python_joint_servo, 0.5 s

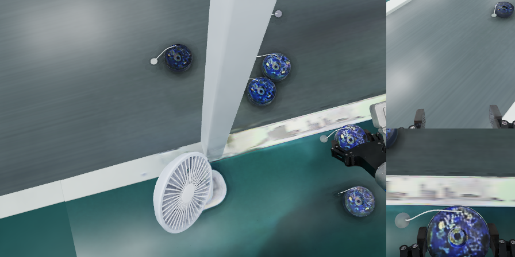R joints -24 69 -12 -116 62 29 -8, 367 -291 78, 57 24 -78, 38 -92 0, 65. L joints 44 20 -58 -118 -14 27 -68, 259 425 210, 74 -32 -58, -40 -92 -1, 71. Camera 154 24 1054, 22 2 -98, 7 -100 0
right.servo_j([-0.413, 1.210, -0.215, -2.018, 1.078, 0.498, -0.138])
right.gripper.move(0.065)
left.servo_j([0.775, 0.355, -1.017, -2.060, -0.249, 0.468, -1.192])
left.gripper.move(0.071)

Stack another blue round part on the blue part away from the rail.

right.servo_j([-1.087, 1.297, 0.285, -2.105, 1.025, 0.305, -0.059])
right.gripper.move(0.053)
